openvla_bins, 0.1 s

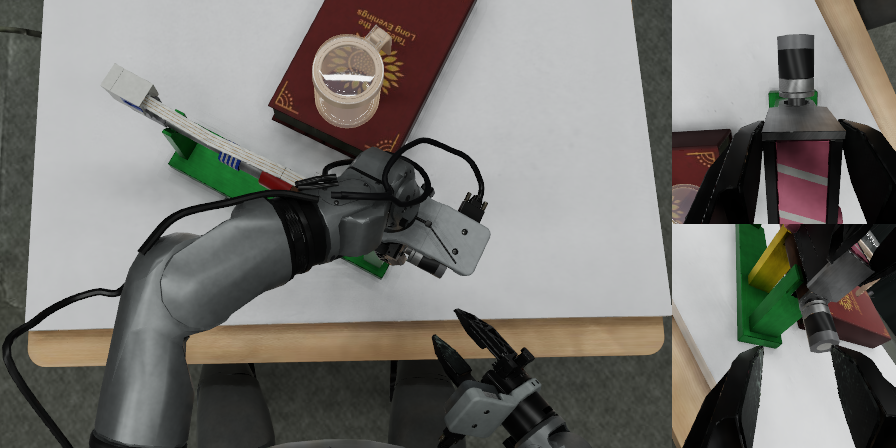R 123 114 810, -59 -68 43, 50 -73 -48, 38. L 75 15 798, 23 29 93, -49 86 -15, 42. Camera 952, 0 -18 -98

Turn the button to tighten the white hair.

129 126 130 123 115 127 123 128 128 128 128 128 128 122
